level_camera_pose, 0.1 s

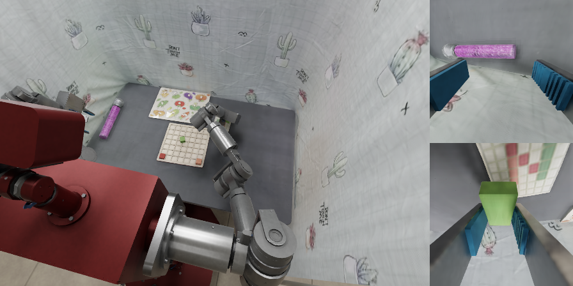R 68 850 651, 27 82 51, -89 0 46, 28. L -555 761 548, 7 94 32, -19 33 -93, 74. Camera 910, 0 86 50, 100 0 0
R517712413527582551411500546028 L361690387507594532481533407074

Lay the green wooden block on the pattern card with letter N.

R515713413525582552410500543017 L362691387507594532481533407074
